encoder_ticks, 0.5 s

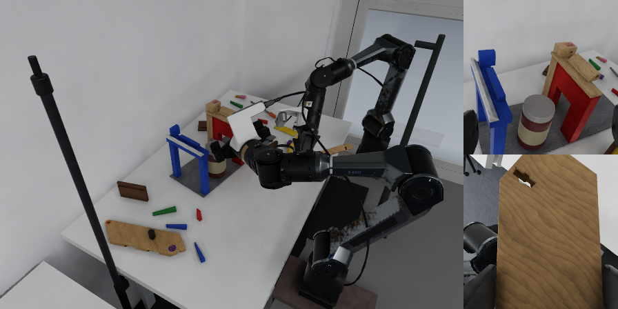R joints 51 90 -68 50 48 0, 147 88 207, -15 73 -67, 34 -60 -72, 67. L joints 15 61 -42 -83 53 82, 307 201 293, 75 -59 -28, -56 -80 21, 88. Camera -27 787 775, 38 -68 -63, -87 -49 0
2629,3071,1279,2618,2597,2048,67,2220,2743,1571,1107,2652,2981,88

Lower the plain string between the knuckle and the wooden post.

2556,2978,1346,2751,2542,2148,25,2220,2743,1571,1107,2652,2981,88
